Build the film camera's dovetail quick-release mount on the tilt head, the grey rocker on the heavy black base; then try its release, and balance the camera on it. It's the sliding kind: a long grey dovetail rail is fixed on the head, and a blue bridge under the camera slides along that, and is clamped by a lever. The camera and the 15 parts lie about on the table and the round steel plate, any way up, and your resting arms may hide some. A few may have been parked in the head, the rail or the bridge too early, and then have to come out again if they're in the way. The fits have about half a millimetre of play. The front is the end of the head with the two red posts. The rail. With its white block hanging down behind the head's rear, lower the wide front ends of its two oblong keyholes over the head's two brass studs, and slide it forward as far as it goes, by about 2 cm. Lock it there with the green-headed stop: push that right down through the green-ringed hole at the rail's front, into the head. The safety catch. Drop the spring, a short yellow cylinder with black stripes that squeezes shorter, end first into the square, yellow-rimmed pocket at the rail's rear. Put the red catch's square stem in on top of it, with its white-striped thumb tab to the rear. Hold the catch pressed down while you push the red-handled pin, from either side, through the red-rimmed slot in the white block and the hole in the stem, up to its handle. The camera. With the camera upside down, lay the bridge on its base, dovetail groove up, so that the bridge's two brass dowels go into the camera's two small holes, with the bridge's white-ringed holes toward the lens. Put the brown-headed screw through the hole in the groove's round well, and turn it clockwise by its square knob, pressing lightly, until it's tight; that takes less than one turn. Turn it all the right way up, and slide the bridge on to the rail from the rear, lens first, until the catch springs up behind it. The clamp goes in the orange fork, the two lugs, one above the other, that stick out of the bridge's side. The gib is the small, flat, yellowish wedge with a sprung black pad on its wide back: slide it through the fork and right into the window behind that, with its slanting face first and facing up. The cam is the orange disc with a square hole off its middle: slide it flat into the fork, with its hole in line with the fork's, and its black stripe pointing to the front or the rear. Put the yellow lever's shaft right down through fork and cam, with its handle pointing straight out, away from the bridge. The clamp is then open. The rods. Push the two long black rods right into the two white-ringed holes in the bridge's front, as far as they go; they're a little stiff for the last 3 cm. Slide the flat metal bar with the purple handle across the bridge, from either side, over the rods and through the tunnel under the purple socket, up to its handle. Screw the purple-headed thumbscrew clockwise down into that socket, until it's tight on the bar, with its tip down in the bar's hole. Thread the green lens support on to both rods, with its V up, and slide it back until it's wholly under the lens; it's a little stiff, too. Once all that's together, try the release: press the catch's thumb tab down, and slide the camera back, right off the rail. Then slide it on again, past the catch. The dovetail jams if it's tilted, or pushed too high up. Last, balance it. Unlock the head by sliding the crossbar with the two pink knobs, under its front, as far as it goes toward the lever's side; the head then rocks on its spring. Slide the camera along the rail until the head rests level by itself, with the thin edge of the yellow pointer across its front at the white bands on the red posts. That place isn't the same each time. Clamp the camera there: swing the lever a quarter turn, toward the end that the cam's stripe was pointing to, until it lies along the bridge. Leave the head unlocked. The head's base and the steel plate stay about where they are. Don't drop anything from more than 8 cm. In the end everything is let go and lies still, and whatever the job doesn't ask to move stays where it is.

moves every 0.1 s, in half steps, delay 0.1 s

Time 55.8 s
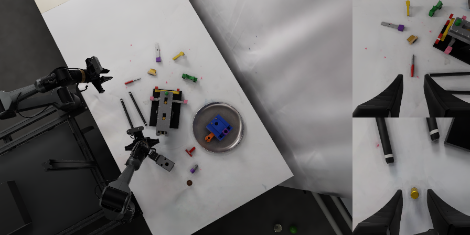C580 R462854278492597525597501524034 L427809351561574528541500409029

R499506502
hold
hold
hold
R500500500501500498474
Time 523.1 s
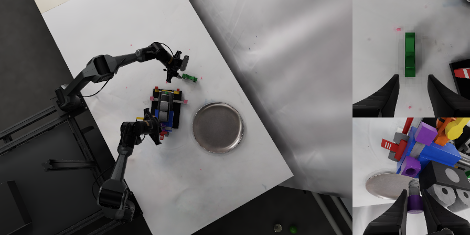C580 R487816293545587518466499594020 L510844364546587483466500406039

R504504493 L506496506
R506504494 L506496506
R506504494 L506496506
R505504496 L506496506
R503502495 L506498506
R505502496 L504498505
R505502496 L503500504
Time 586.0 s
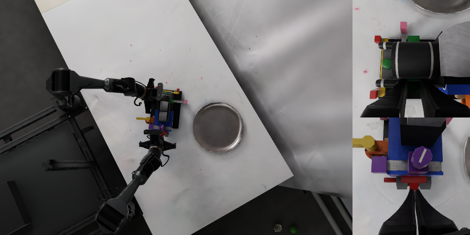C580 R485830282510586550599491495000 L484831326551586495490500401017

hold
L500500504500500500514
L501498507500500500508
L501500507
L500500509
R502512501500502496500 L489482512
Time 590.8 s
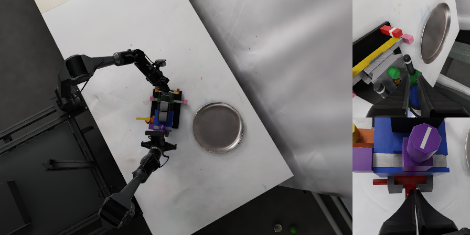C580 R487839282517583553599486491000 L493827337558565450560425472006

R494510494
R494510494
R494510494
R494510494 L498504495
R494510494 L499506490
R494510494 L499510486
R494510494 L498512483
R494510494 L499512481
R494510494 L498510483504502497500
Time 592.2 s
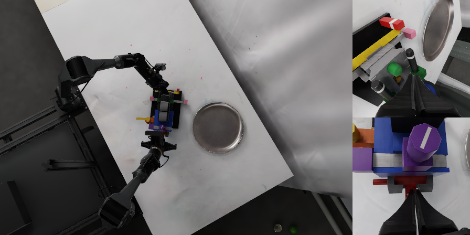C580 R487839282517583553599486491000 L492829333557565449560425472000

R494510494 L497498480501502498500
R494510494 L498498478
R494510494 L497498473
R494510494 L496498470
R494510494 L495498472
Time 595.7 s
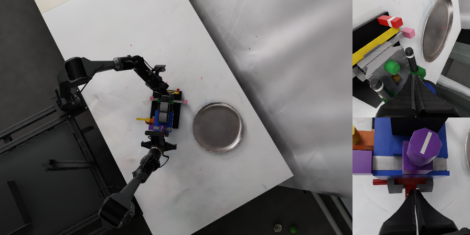C580 R487839282517583553599486491000 L492829331558565451560425472000

R494512494 L492500466
R492512493 L491500470500506500500
R492512493 L492500473500506500500
R494512494 L493500476500506500500
R492512493 L493500476500506500500
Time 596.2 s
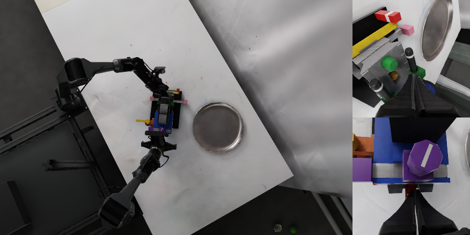C580 R487839282517583553599485491000 L492829329559565451560425472000

R492512493 L493500476500508500500
R494512494 L493500476500508500500
R492512493 L493498476500506500500
R492512493 L493500476500506500500
R494512494 L493500476500506500500
R492512493 L493500476500506500500
R492512493 L493500476500508500500
R492512493 L493500476500508500500
R492512493 L493500480500506500500
R492512493 L492500482
R494512494 L494500483
R492512493 L494500483
R492512493 L494500485
R492512493 L494500485
R494512494 L494500485
R494512494 L494500485
R492512493 L494500485
R492512493 L493500487
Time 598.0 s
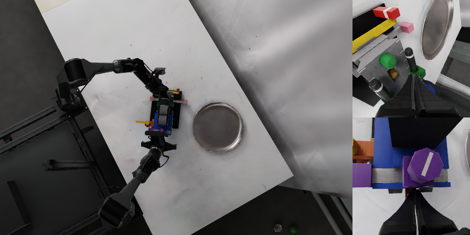C580 R487839282517583553599485491000 L492829328558565451559425472000

R492512493 L496500491
R492512493 L496500491
R492512493 L496500491
R497504496500500500500 L501498503499500502500
R500494500503500499500 L503496515500498500500
R501480494 L505486537
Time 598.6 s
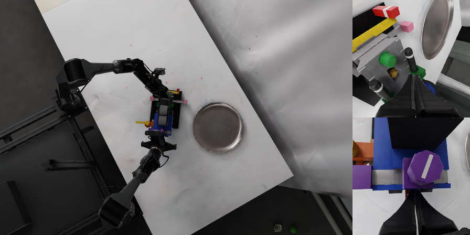C580 R487839282517583553599485491000 L492829328558565451559425471000

R502466488501502498500 L507474557502496497500
R499444481503498495500 L486450550520506484540
R499424477504492489500 L463436541536514472540
R497400485507480479540 L424426508557532459540
R493384492508470473540 L395428487570542452529
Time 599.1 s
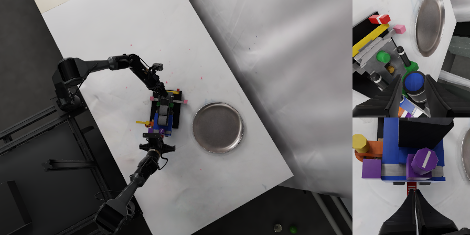C580 R486833279517583553598483495006 L488821330560564452549423459038

R498364512509484491540 L373448473580548451515
R505348532508500511540 L366464469582550452505
R515390559499524534531 L363488467583550454500
R523442574491538550515 L362504469583550454500
R519506568489526537500 L366526474581550458500
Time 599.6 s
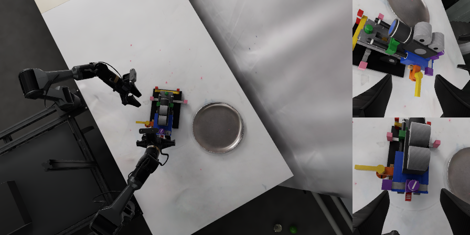C580 R486811286510583555599488498074 L459810320565564459500447415059

R511536554492510518500 L371538476578548459500
R505524532 L398544487567540466500
R504498521 L421544495557532472500
R506478517509500496500 L459526507537516484500
R507474516509502496500 L488510514519504490500
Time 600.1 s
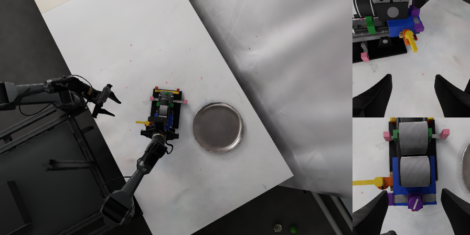C580 R487818292502589546600502491075 L434818312568564465460493409059

R507474516509502496500 L504500518509496496500
R507474516509502496500 L508498518506492497500
R508474514509502496500 L508498518504492497500
R508474514509500496500 L508500518503492499500
R508478511508500498500 L508500518503492499500
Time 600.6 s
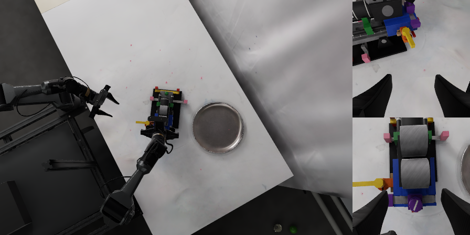C580 R487818293503588547600501491075 L432819312569564466456499410059

R507482508506502497500 L506500517503492499500
R505482507506502497500 L508498518503492499500
R505482507506502497500 L508500518503492499500
R506484506506500497500 L508500518503492499500
R506484506506500497500 L508498518503492499500
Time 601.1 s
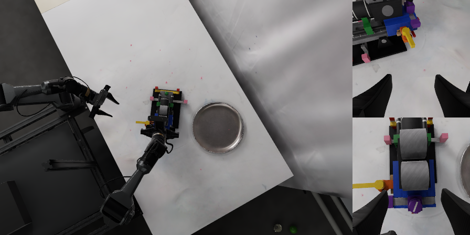C580 R487817293503588548600501491075 L432819312569564466456499410059

R506484506506500497500 L508498518501492498500
R504484505 L508498518501492498500
R504484505 L506498517503492499500
R504484505 L507498516501492498500
R504484505 L507498516500492500500
R504486505 L506500517500492500500
R504486505 L507498516500492500500
R504484505 L507498516501492498500
R505484503 L507498516501492498500
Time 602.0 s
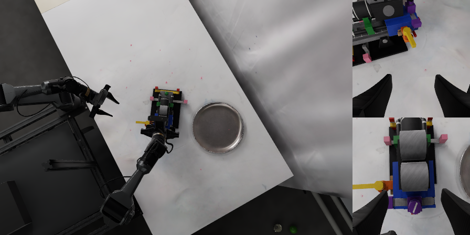C580 R487817293503587549600501491075 L432819312569564467457500410059

R505486503 L507498516501492498500
R504486505 L507498516500492500500
R503486504 L507498516500492500500
R504486505 L507498516500492500500
R504500514 L509496517501492498500
R505516524 L509496517501492498500
R504514521 L507496513501494498500
R503520520 L508496511501494498500
R503520520 L506496510501494498500
R504520521 L506496510
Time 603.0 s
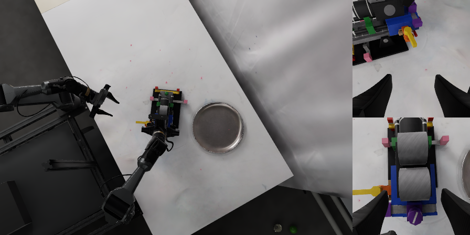C580 R488821296504587549600501491075 L433819313569564467457500410059

R503512515 L508498511500494500500
R504508514 L508498511500494500500
R502506513 L508496511501494498500
R502508513 L508496511501494498500
R502508513 L508496511501494498500
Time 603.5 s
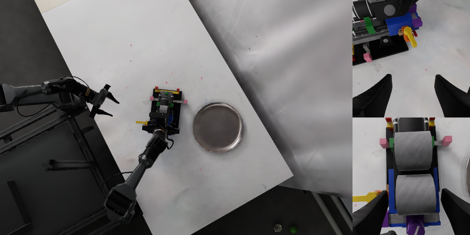C580 R488825299504587549600501491075 L433819313569564467457500410059

R504508514 L508496511501494498500
R504506514 L508496511501494498500
R503502511 L508496511501494498500
R502496508 L506496510
R503492506 L503496506
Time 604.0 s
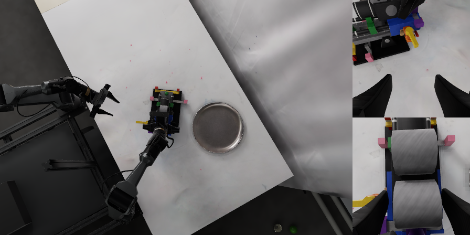C580 R488828300504587549600501491075 L433819313570564468458500409059

R502490505 L503496504
R503490504 L503496504
R503490504 L503498504
R503490504 L503498504
R503490504 L503498504
R503490504 L503498504
R503492504 L503498504
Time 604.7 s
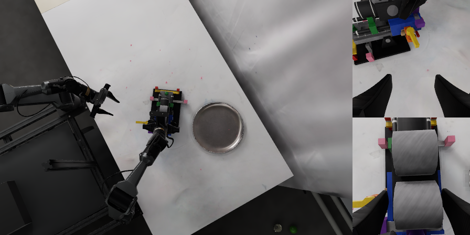C580 R488828300504587549600501491075 L433819314570564468459500409059

R503492504 L503496504
R502494501 L503496504
R502494501 L502496501
R502494501 L502498501
R502494501 L503498504
R502494501 L503498504
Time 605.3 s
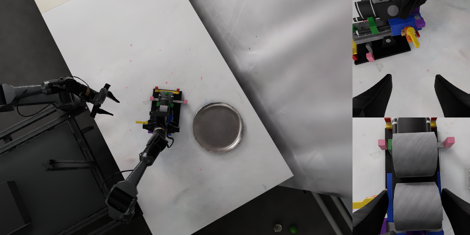C580 R488828301504587550600501491075 L433819314570564469459500409059

R502494501 L501498503
R502494501
R502494501
R502494501
R500496500
R499496502
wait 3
R502498501500500500460
R502498501500500500460
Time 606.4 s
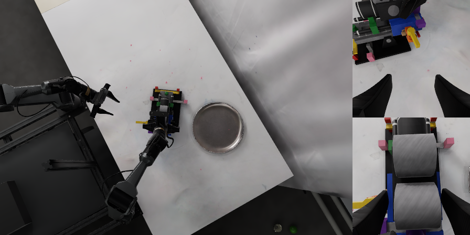C580 R488827301504586550600501491068 L433819314570564469459500409059

R500498500500500500473
R500500500500500500487
R500500500500500500486
R500498500500500500486
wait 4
R501494503
R503488504503500499490
R503482506505502498490
R505480507506500497490
R506474510506502497490
R508468511509502496490
R507464513512502495490
R508460514512502495490
R508456514513502493490
R511450513516502493490
R511448513516504493490
R512448507516504493490
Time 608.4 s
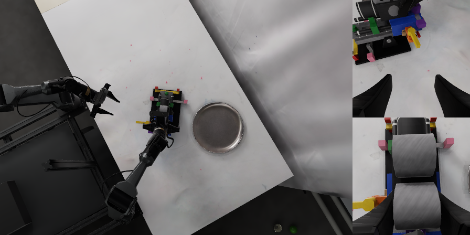C580 R488827301504586550600500491048 L433819314570564469459500409059

R512450502516504493490
R511450501516502493490
R512452500515502494490
R512452500515504494490
R512452500516504493490
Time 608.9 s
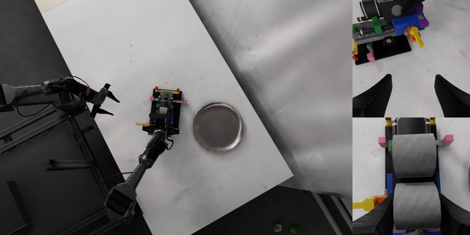C580 R488827298504586550600500491048 L433819314570564469459500409059

R510452499516504493490
R510452499516502493490
R512452500515502494490
R512454500515504494490
R512454500513504493490
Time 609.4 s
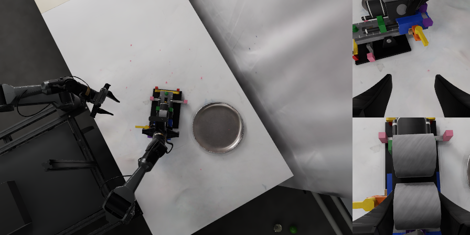C580 R487827295504586551600500491048 L433819314570564469459500409059

R512454500513504493490
R512454500513502493490
R511456497514502492490
R511456497514502492490
R511456497513504493490
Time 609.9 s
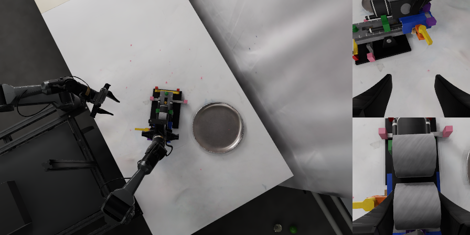C580 R487827292504586550600500491048 L433819314570564469459500409059

R513456498515504494490
R512456500515504494490
R513458498513502493490
R513458498513502493490
R513458498513504493490
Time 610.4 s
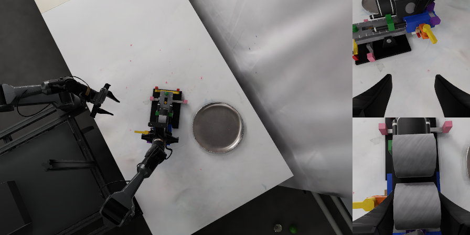C580 R487827289504586551600501491048 L433819314570564469459500409059

R511458497513504493490
R512458495513504493490
R513460498513504493490
R513460498513504493490
R513460498513504493490
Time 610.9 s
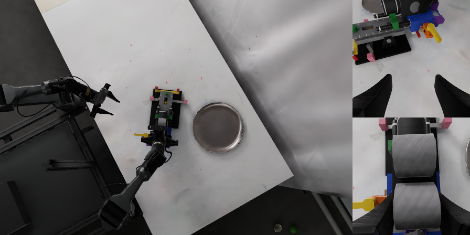C580 R487827286504586550600501491048 L433819314570564469459500409059

R513460498513504493490
R513460498513502493490
R514462496513504493490
R513462498513504493490
R511462497511504492490
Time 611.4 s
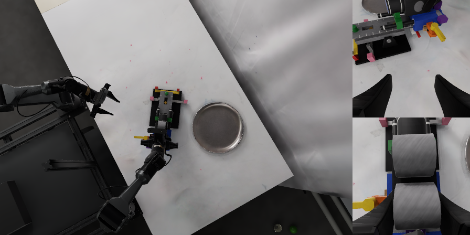C580 R486827282504586551600501491048 L433819314570564469459500409059

R512462495511504492490
R513462498511504492490
R512464495511502492490
R512464495511502492490
R514464496513502493490
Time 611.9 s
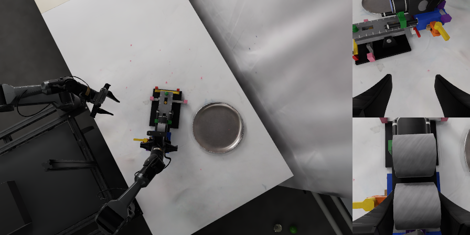C580 R486827279505586551600500491048 L433819314570564469459500409059

R513464498512504495490
R511464497512504495490
R511464497510504494490
R511466497510504494490
R511468497510504494490
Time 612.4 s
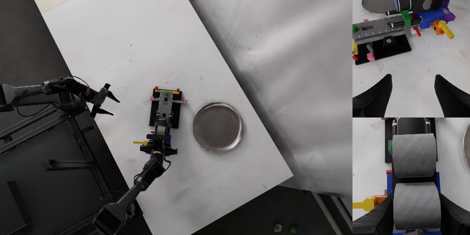C580 R486827276505586551600500491048 L433819314570564469459500409059

R511468497510502494490
R512470495510502494490
R510470494509504496490
R509474496509504496490
R507474495508504498490
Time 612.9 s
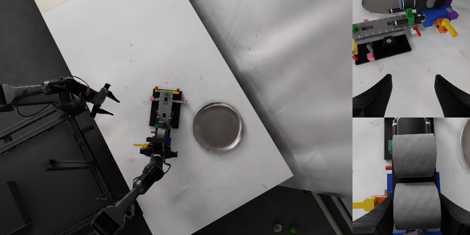C580 R486826273506586551600499491048 L433819314570564469459500409059

R507476495508502498490
R507476495509502496490
R507476495509502496490
R507476492509504496490
R507474495509504496490
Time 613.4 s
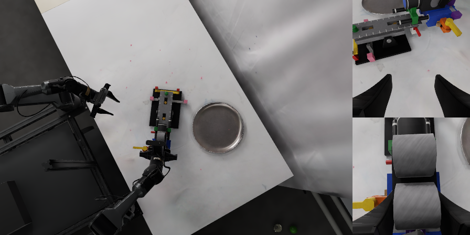C580 R486826270505586552600499491048 L433819314570564469459500409059

R508474502508504498490
R508474507508502498490
R509474509508502498490
R509474509507502495490
R510474510507504495490
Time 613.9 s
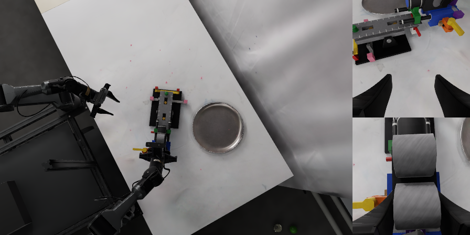C580 R485826268505586552600499491048 L433819314570564469459500409059

R510474510509504496490
R510474510509504496490
R510474510507504495490
R510474510507504495490
R510474510509504496490
R510474510509504496490
R509474512507502495490
R510476510509504496490
R509476512509504496490
R510476510507502495490
R510474510507504495490
R509474512509504496490
R509474512509504496490
R510474510507502495490
R510474510507502495490
R509476517506502497490
R508478523506502497490
R510480528505502498490
R510482531505502498490
R512482532505504498490
R512480532506504497490
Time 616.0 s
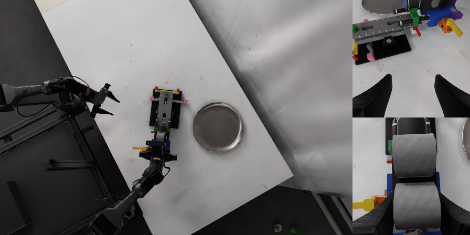C580 R485826270504586551600500491048 L433819314570564469459500409059

R512478527506504497490
R516476529507504495490
R517476532509504496490
R517476528509504496490
R517476523508504493490
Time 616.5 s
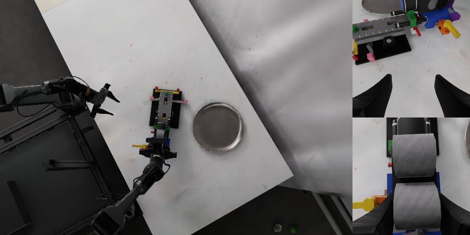C580 R485827273503586550600501492048 L433819314570564469459500409059

R516474520510504494490
R516474520510504494490
R516474520508504493490
R517474519509504496490
R516474520510504494490
R515476518508504493490
R515476518509504496490
R516476520509504496490
R517478523507504495490
R518478526510506494490
R519478527510506494490
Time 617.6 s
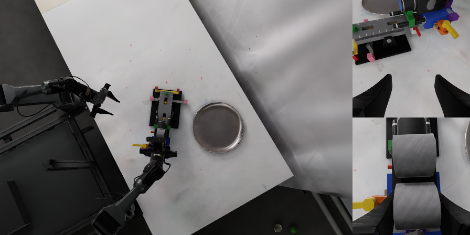C580 R485827274503586550600501492048 L433819314570564469459500409059

R519476524510506494490
R518476521509504496490
R516474520509504496490
R516474520510504494490
R514474519509504496490
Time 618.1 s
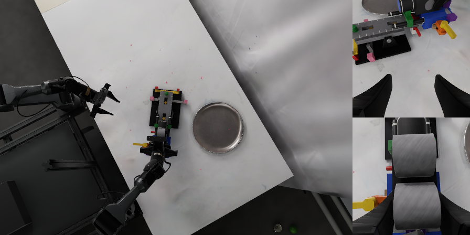C580 R486827274504586550600501491048 L433819314570564469459500409059

R514474519509504496490
R514476519509504496490
R514476519509504496490
R513476521509504496490
R515474527509504496490
R515472531510504494490
R514472533510504494490
R514472533510504494490
R517474532510504494490
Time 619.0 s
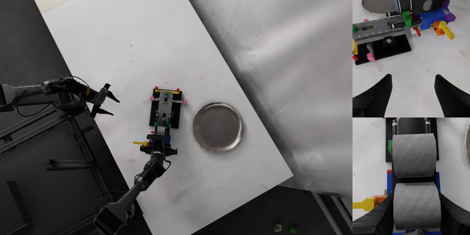C580 R486827276504586551600501491048 L433819314570564469459500409059

R517474535510504494490
R516472537510504494490
R516472534510504494490
R516472534510504494490
R516472537510504494490
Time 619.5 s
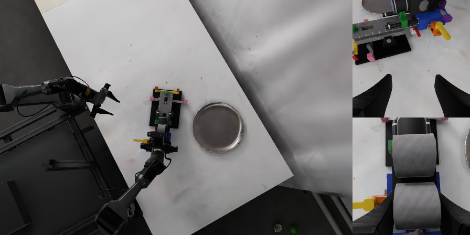C580 R486827279504586551600501491048 L433819314570564469459500409059

R516472537510504494490
R515472538510504494490
R515472538510504494490
R516472537510504494490
R516472537510504494490
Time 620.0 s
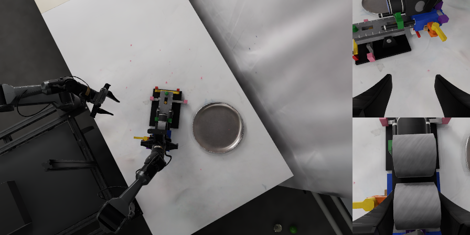C580 R486827282504586551600501491048 L433819314570564469459500409059

R515472538510504494490
R515472536510504494490
R515470536510504494490
R516470537510504494490
R516470537510504494490
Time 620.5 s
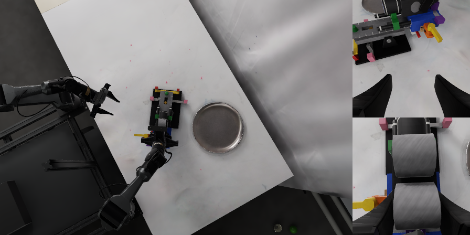C580 R487827286504586551600501491048 L433819314570564469459500409059

R514470537510504494490
R515470538510504494490
R515470536512504495490
R515470536512504495490
R515468536513504493490
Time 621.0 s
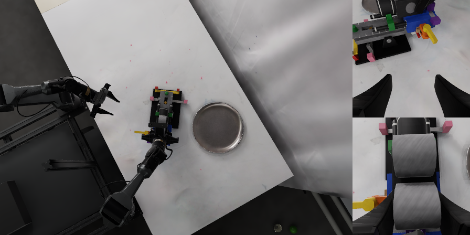C580 R487827289504586551600501491048 L433819314570564469459500409059

R514468537512504495490
R515468538510504494490
R514468540510504494490
R514468537510504494490
R515468536512504495490
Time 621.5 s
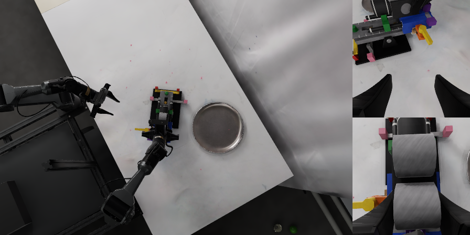C580 R487827292504586551600501491048 L433819314570564469459500409059

R515466536512504495490
R515466536512504495490
R515466536512504495490
R514466537512504495490
R513466535512504495490
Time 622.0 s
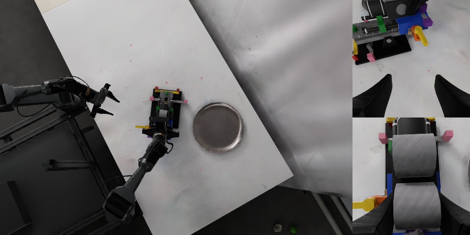C580 R488827296504586551600501491048 L433819314570564469459500409059

R514466537510504494490
R514464537510502494490
R514464537512502495490
R513464535512504495490
R512464536513504493490
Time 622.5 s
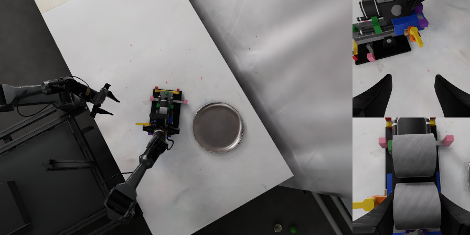C580 R488827299504586551600501491048 L433819314570564469459500409059

R512464536513504493490
R514464537513504493490
R513462539513502493490
R513462539512502495490
R514462537512504495490
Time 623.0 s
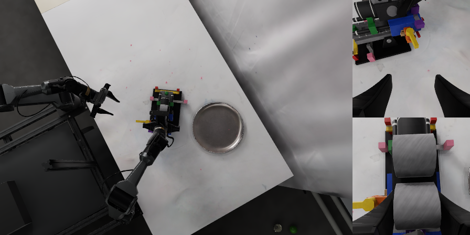C580 R488827302504586551600501491048 L433819314570564469459500409059

R513462539512504495490
R512462536513504493490
R512462536515504494490
R514460537515502494490
R513460539515502494490
